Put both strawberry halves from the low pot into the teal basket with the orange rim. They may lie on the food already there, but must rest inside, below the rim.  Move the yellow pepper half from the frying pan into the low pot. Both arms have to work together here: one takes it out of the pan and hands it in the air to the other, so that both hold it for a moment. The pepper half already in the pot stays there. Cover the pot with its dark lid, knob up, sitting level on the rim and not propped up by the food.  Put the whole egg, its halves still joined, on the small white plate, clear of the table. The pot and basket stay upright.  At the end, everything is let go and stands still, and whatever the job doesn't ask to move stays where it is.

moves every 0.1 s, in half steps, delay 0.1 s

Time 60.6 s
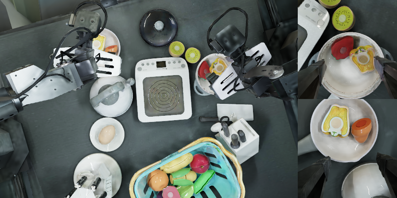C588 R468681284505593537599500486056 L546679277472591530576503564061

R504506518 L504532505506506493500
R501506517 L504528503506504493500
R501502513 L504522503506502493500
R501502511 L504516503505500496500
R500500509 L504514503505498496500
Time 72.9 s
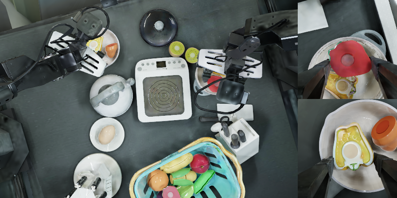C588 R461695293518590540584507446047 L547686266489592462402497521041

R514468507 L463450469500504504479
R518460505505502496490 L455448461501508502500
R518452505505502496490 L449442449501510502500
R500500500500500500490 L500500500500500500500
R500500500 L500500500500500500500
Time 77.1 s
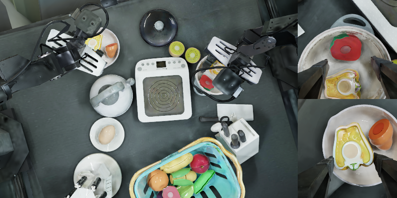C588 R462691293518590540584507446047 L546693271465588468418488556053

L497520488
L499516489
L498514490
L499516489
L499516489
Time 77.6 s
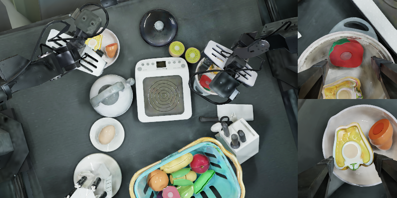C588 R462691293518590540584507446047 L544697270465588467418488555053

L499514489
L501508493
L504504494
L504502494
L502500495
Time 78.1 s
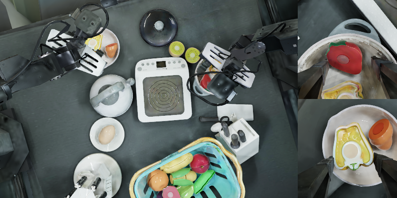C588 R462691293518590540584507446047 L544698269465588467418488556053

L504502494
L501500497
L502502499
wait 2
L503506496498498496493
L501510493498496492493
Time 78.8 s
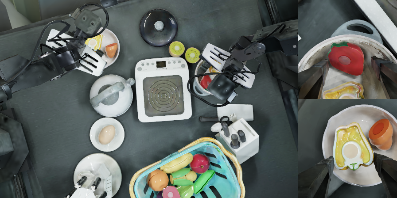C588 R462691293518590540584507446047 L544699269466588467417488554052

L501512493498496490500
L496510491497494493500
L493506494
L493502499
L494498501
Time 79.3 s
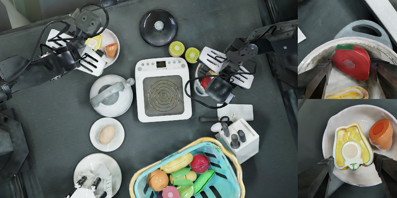C588 R462691293518590540584507446047 L545701267472589465415494551045

L496498500
L496498500
L496498500
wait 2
L496498500
L496498497
L494498496
L496498495
L496498497
hold
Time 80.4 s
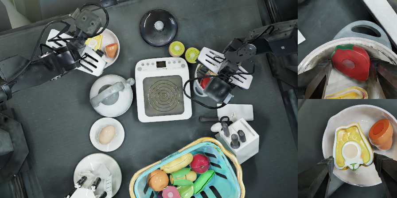C588 R462691293518590540584507446047 L544701267473589464414494551045

hold
hold
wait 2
L499500498500500500467
L500500500500500500467
L500500500500500500471
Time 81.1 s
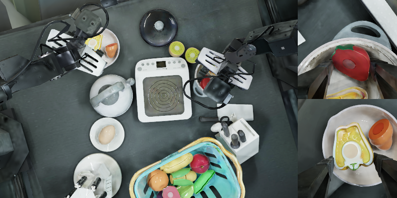C588 R462691293518590540584507446047 L544701267472589464414494551041

L500500500500500500473
L500500500500500500473
L500500500500500500473
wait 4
R500492500 L501486502
R500484500 L504474505
R500476500 L506450508
R503470501 L508432512
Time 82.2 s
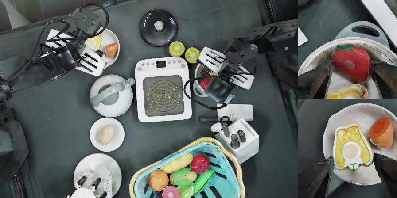C588 R461690292517590540584507446047 L545699267473589464414495551040

R504464503 L496424502
R504462503 L486422489502500499490
R504460503 L482424480
R509460500505504497490 L474432464502498499490
R514460498507506497490 L465440454
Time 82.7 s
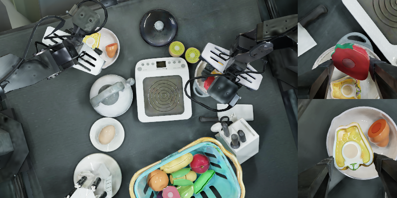C588 R461685292517590540584507446047 L543683265474590465415496553040

R520460495507508497490 L461444445502498499490
R515470495505506497490 L471464463
R519472493508508498490 L472466460504498498490
R523474493513512499490 L465460454
R531472490514514498490 L462452443502500499490
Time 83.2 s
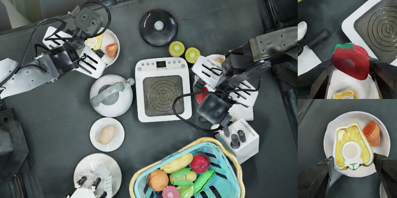C588 R464680291520588542581510442047 L537673255476591466415497553040

R525476493510510498490 L472466460
R527478492510510498490 L475470456502498499490
R534478488512510497490 L476466445
R542476485514512496490 L475460428502500499490
R534480488509510496490 L483470449
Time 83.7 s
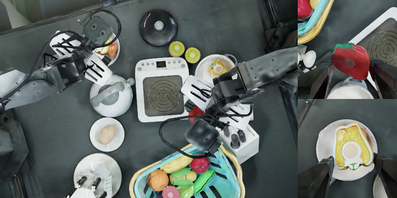C588 R470677288523585547576514437047 L531666244478592468415498553040

R529484491510510498490 L488478446502498499490
R528486494510510498490 L491480438
R533486491512514497490 L494476421502500499490
R527490492508510498490 L497480442
R526492490508510498490 L499484441
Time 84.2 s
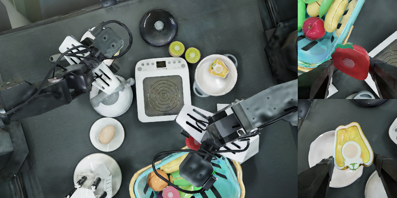C588 R476675286529581551571518432047 L529663230480593470416499554040

R528492489511510499490 L500484434500500500490
R535490486513514499490 L504484419
R526492490509510500490 L503484441
R528492489509510500490 L503486441500498500490
R531492490511510499490 L500486434
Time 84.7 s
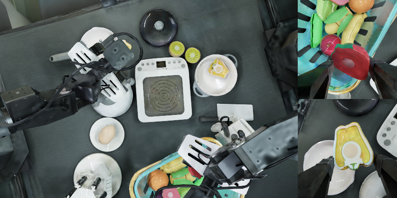C588 R482673283533578554566522428047 L530661216482594471416500554040

R535492486511512499490 L502486420500500500490
R528492489508510498490 L502486439
R529492491508510498490 L503510450
R532490489511512499490 L498530454498502501490
R537488485513514499490 L498544448
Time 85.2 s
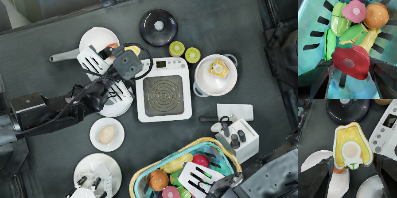C588 R488672281537574556560527425047 L531664203484595473416501554040

R540488481513514499490 L500554462
R541488483513514499490 L498560477
R537490485511514499490 L497566493
R526490490508510498490 L498550501
R531488490508510498490 L501540502
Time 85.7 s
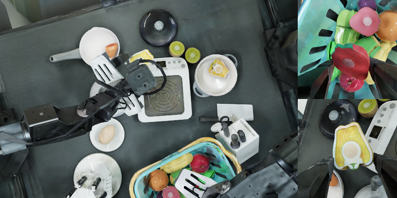C588 R495670277543569558552533421047 L531678197483595472416501555040

R532490487511510499490 L501536502
R533488487511510499490 L501534502
R524490489508508498490 L502524504
R521492492508508498490 L502516504
R520492495506506499490 L502512504
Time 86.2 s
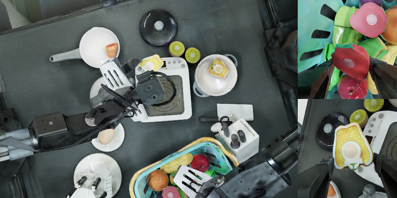C588 R501669274548565559546538420047 L531686197483594472417501555040

R519494493506506499490 L502512504
R521492492506506499490 L501508502
R521492492506506499490 L501508502
R519492493505506497490 L501508502
R514492493504504498490 L501506502
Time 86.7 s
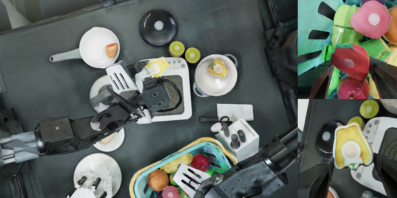C588 R504668273550563559543542420047 L531689197483594472417501555040

R507494497 L502502504
R506494499 L501502506
R504496500 L503502505
R503496501 L501500506
L501500506
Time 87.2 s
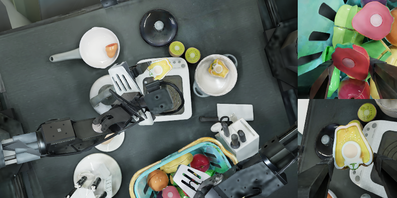C588 R506667272552562559542542420047 L531689196483594471417501555040

L501498506
L503498505
L500498504
L499496503
L499496503
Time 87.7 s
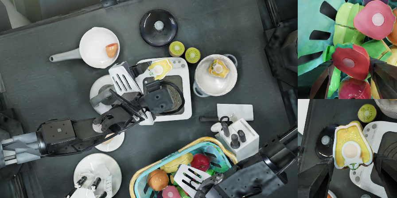C588 R506667273552562559542542420047 L532690197483594471416501554040

hold
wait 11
L497498499500500500518
L498498501500500500518
L498500501500500500514
hold
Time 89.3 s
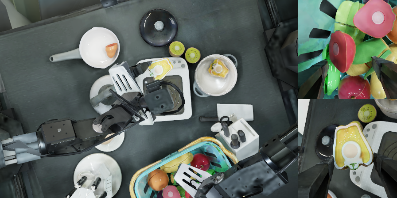C588 R506667273552562559542542420047 L532690197483594472416501555055

hold
hold
hold
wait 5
L499486498
L501472497
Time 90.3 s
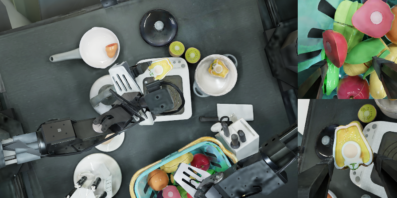C588 R506667273552562559542542420047 L532690197483594472416501555056

L498444496
L497422495
L497392499
L498370501
L500374533497506508500
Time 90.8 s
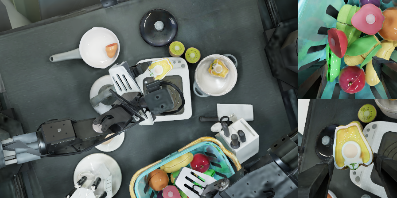C588 R506667273552562559542542420047 L532677198484595473416501554056

L500388566497512512500
L500426584497516512500
L500462590499518512500
L502484590501516511500
L502494561499510507500
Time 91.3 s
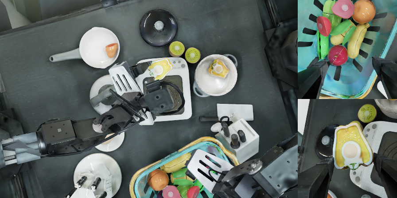C588 R506667273552562559542542420047 L532658212473592472420495560056

L504496560499510507500
L504498569499512507500
L502494581500514509500
L499498560501512506500
L499500560501512506500
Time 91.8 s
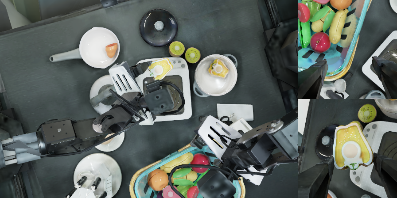C588 R506667273552562559542542420047 L532654226464590474426490567056

L499500569500512509500
L499498582500516509500
L498502561501512506500
L495506560502510504500
L494506567501510506500
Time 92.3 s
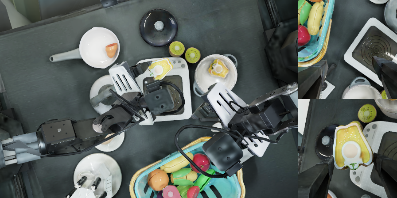C588 R506667273552562559542542420047 L532652240455586476433486573056

L490504582500514509500
L491506562500512504500
L491508557500510504500
L490510564500510504500
L487506581499514507500
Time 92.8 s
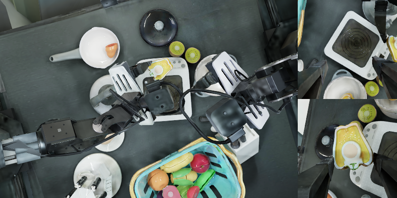C588 R506667273552562559542542420047 L530650255447582479440481578056

L490510560499512503500
L484514556500512504500
L481520558500510504500
L477520568498514505500
L481520558497514504500
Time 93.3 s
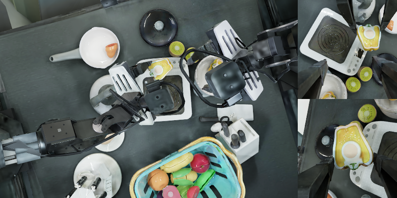C588 R506667273552562559542542420047 L527649269440578484448477582056

L480528532498508501500
L479536512
L479542503
L482540504499502494500
L484538503499502494500
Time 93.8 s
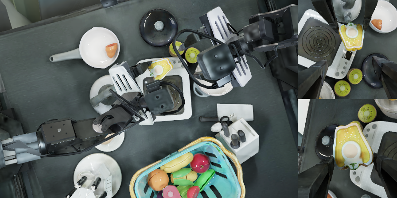C588 R506667273552562559542542420047 L522652275436576485452476584056

L486534502499502494500
L488534503499502494500
L488534503
L488534503
L492530502
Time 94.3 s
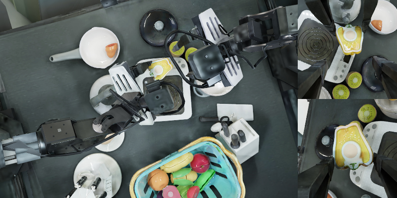C588 R506667273552562559542542420047 L520655276436576486452476585056

L496524502
L498522501
L500520500
L501520502
L501520502
L501514502
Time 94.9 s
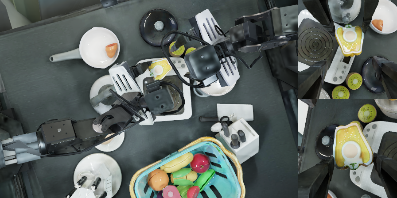C588 R506667273552562559542542420047 L519657276437576486452477585056

L500510500
L500506500
hold
hold
hold
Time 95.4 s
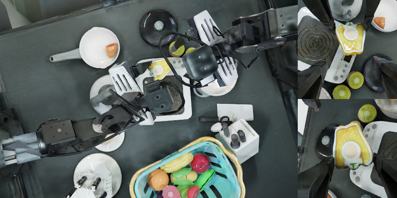C588 R506667273552562559542542420047 L519658276438577486452477585056

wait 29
L485510501492500502500
L473516499486498502500
L477512502486500502500
L481512498490500502500
L484514494
L484514494
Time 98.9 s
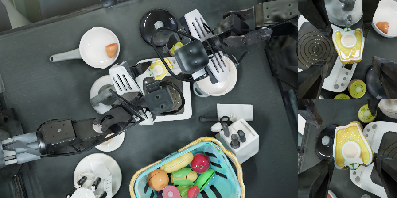C588 R506667273552562559542542420047 L515661276437575480451483586056

L489508496
L491506495
L490506493
L488508493
L488508493
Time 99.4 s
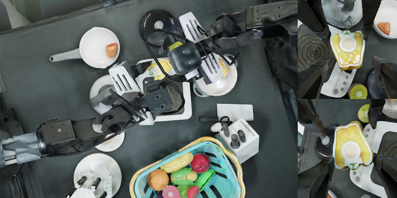C588 R506667273552562559542542420047 L512665276438575480452483586056

L491504491
L496498491
L498494490
L496494491
L498494490
L498494490
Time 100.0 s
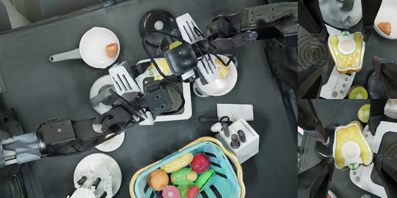C588 R506667273552562559542542420047 L511666276438575480452483586056

L499494494
L496494497
L497494499
L497494499
L497494499
L499496498
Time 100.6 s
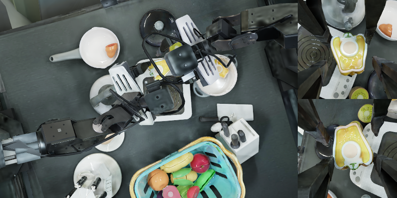C588 R506667273552562559542542420047 L511666275437575479451483586056

hold
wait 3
L501498502500500500468
L498498501500500500468
L499500503500502500481
L500500500500500500485
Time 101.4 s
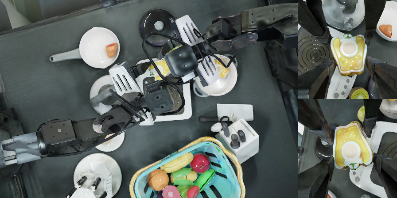C588 R506667272552562559542542419047 L511666275437575479451483586040

L498500501500500500485
L498500501500500500485
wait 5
L499500503
L498498505
L497498504
hold
hold
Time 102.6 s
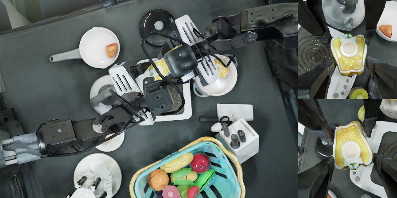C588 R506667272552562559542542420047 L511666275438575479451483585040

hold
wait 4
R502500499502500499515
R502500499500500500515
R500500500500500500511
R499500498 L504504500
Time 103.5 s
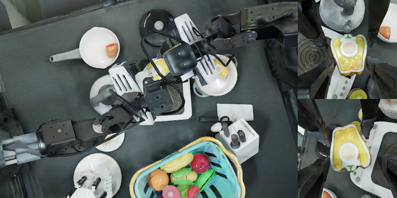C588 R506667273552561560542543420060 L510665275437575479451483586040

L504506500
L504506498
L504504498
L504504500
L504506500
L504506498
L504506500
L503504501
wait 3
R496494495 L510490502
R491490491 L517480503
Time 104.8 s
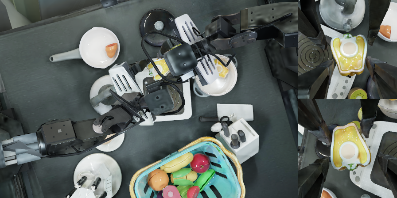C588 R506667272552562560542542420060 L511665275437575479451483586040

R486482484 L531478505496508497490
R483476482 L543482506495518494490
R475464474 L554494503492526488490
R466458470 L562504495490530487490
R469456471495498489500 L569518487489530485490
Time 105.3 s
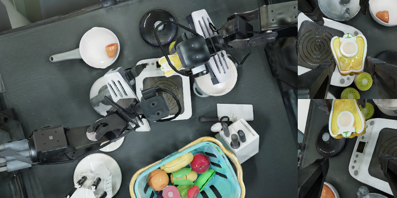C588 R503663269551562560542543420060 L519662277439577484463490592040

R471462476487496482500 L571526487491532485490
R474464481483494477500 L569528487491532485490
R475462481482494475500 L565528487492530484490
R474460483482494475500 L562528491492530484490
R473458484482494475500 L560528492491530485490
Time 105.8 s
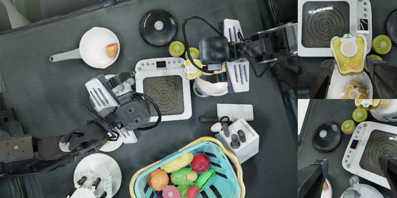C588 R498655263558560555549528418060 L534667274445583492490503599040

R480474494488494484500 L540520495496518491490
R483480497489494485500 L535518495496516491490
R484482499487494486500 L535518495496518491490
R484480499489494485500 L537518494495520489490
R486488502493496490500 L524514495498512492490
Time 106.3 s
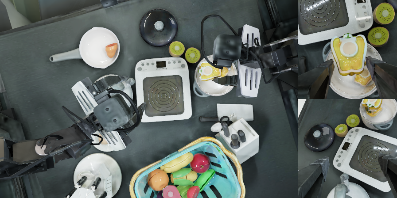C588 R495648260564557551555513417060 L544671273450587496510510599040

R488492503494496492500 L521512497499508494490
R488494503494496492500 L519510498499508494490
R488492503494496492500 L521510497499508494490
R488492503495498494500 L518510496500508496490
R490492502495498494500 L516510497498508496490
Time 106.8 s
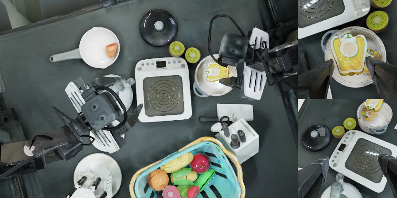C588 R493646259567555550557505418060 L548673272454589498519512597040

R491494504495496494500 L516510497497506495490
R491494504495496494500 L517512499499508494490
R491500504 L513508499500504496490
R494502505 L505504497
R494504507
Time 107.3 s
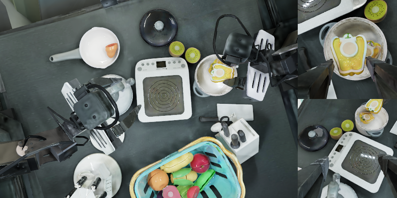C588 R493644258569554549558500419060 L551674271456590499525514596040

R494502507 L500504500
R494502507 L500504500
R494504507 L502506499
R496504506 L500504500
hold
hold
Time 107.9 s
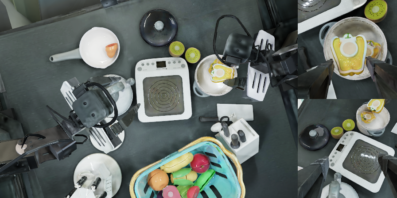C588 R492644259568554549558500419060 L551674271456590499525513596040

hold
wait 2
L494528487494496505490
L488550479486492509490
L487544482488494508490
L490540493493500503490
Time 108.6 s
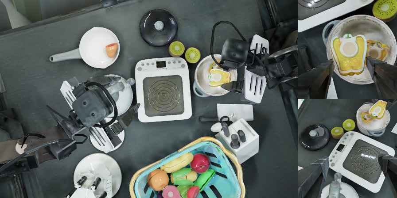C588 R492644259568554549559500419060 L550680269454589494521518596040

L493540499
L494536501
L495530503
L495524503
L495522504
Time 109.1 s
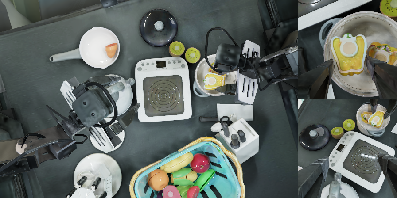C588 R492644259568554549559500419060 L549688268454588492520519596040

L497514504
L498512505
L495512504
L497514504
L498516505
